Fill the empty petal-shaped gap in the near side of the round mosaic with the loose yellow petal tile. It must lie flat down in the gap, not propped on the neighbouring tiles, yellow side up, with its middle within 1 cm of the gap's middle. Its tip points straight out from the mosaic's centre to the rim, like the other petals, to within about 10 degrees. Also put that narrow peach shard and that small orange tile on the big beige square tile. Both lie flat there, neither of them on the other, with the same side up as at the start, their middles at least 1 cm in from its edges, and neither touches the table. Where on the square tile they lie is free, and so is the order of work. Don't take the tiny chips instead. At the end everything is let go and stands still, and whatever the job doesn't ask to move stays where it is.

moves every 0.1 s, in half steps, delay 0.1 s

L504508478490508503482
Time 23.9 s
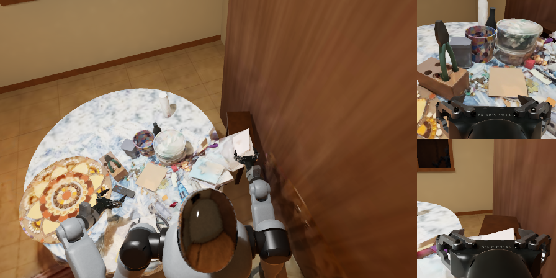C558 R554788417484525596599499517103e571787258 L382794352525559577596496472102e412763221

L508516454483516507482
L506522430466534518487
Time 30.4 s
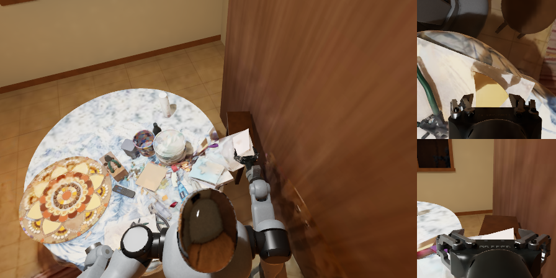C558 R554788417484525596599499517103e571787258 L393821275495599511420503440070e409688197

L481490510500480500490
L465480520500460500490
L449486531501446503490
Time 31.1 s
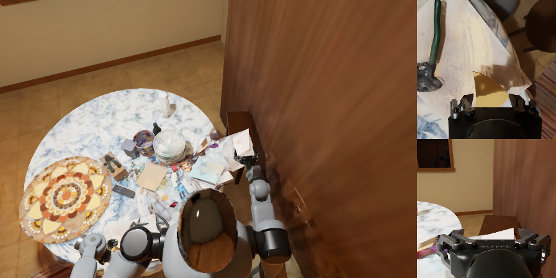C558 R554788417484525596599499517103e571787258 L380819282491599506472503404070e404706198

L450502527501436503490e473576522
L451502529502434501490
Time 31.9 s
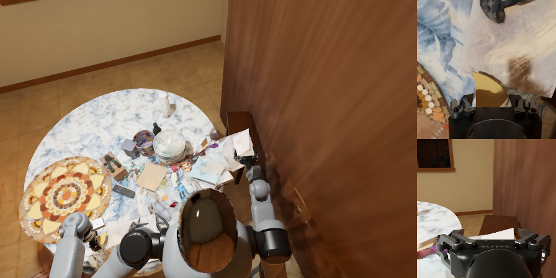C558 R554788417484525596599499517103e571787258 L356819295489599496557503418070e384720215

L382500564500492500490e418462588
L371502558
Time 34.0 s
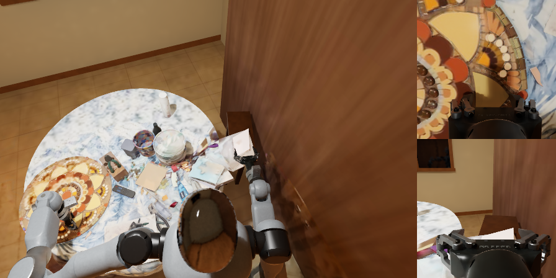C558 R554788417484525596599499517103e571787258 L320826316489599496558503419070e363713247

L498506499
L501502498500500500514
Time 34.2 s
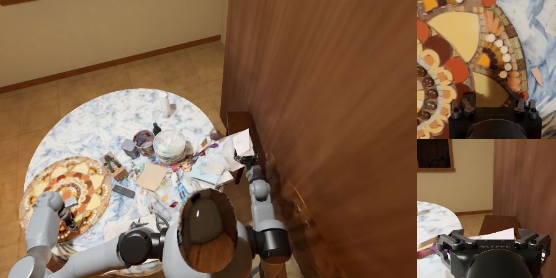C558 R554788417484525596599499517103e571787258 L320827316489599496558503419070e363713247

L500500500500500500512
L500500500500500500509e496488505
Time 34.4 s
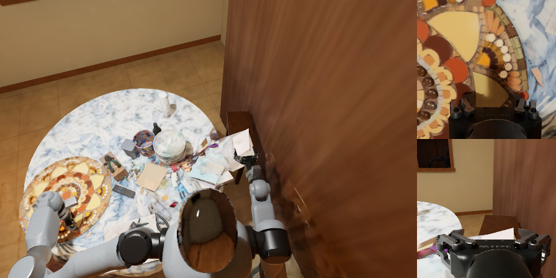C558 R554788417484525596599499517103e571787258 L320827316489599496558503419075e363713247

Le496490505
hold
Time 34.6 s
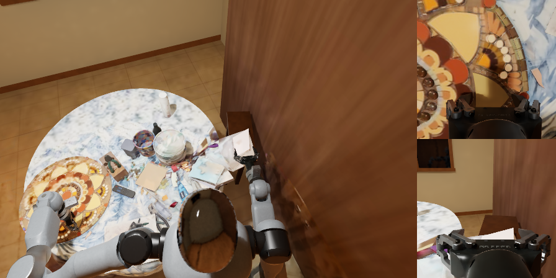C558 R554788417484525596599499517103e571787258 L320827316489599496558503419080e363712248

hold
hold
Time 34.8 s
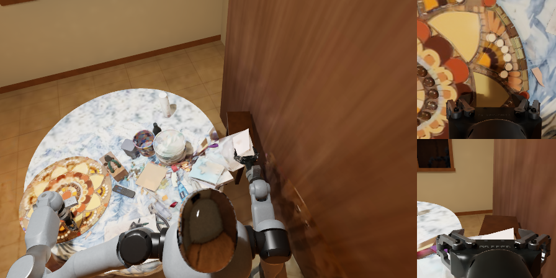C558 R554788417484525596599499517103e571787258 L319827316489599496558503419080e363712248

hold
L501490498
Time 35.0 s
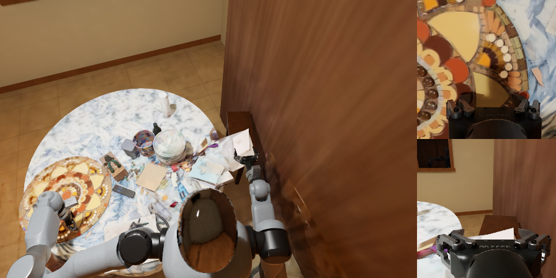C558 R554788417484525596599499517103e571787258 L320827316489599496558503419080e363712248

L500478500
L519464490506486496500
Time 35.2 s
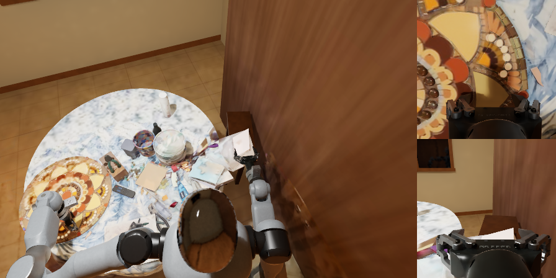C558 R554788417484525596599499517103e571787258 L319825316489599496558503419080e363712247

L535454479512474491500
L555472464518458485460
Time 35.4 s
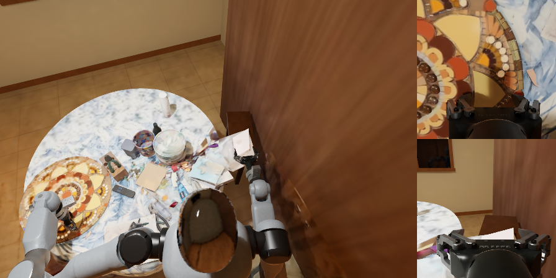C558 R554788417484525596599499517103e571787258 L323820313492600498566504425080e366713240

L567490462524446481460e553518406
L574498454526444480460e565520400
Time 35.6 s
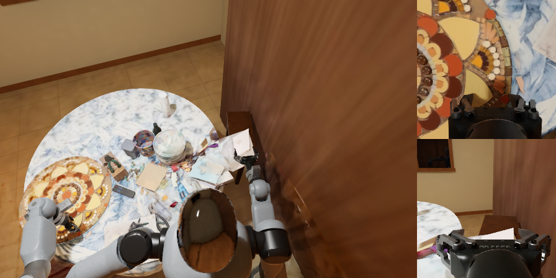C558 R554788417484525596599499517103e571787258 L330819309499600506580504441051e372716230

L570498453523446483475
L554512466515468488486
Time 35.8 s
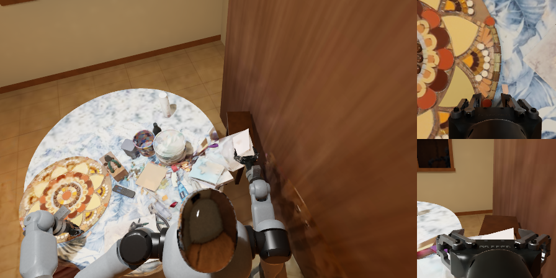C558 R554788417484525596599499517103e571787258 L337820303504599515591503459031e379718221

L534522489508488494494
L517514500
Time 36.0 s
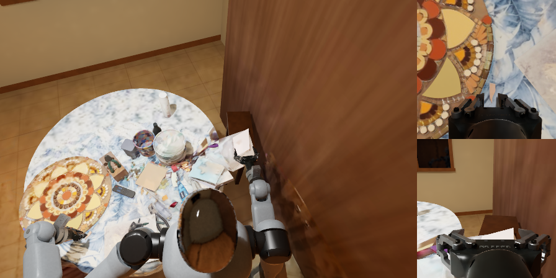C558 R554788417484525596599499517103e571787258 L339821301504598518593502463027e383720217

L507506498
hold
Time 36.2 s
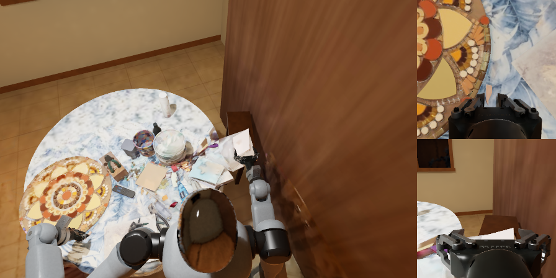C558 R554788417484525596599499517103e571787258 L341822301505598519593502464026e384721216

hold
L502510505
L502518511500502500500
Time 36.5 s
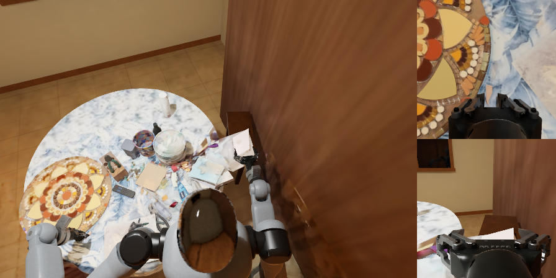C558 R554788417484525596599499517103e571787258 L341823301505598519593502464026e383722216

L502524507
L499526504
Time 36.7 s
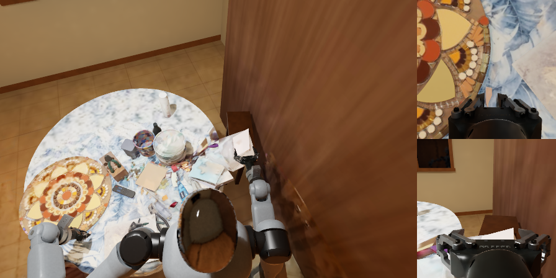C558 R554788417484525596599499517103e571787258 L341825303505598519593502463026e383722217

L498522499
L498516499
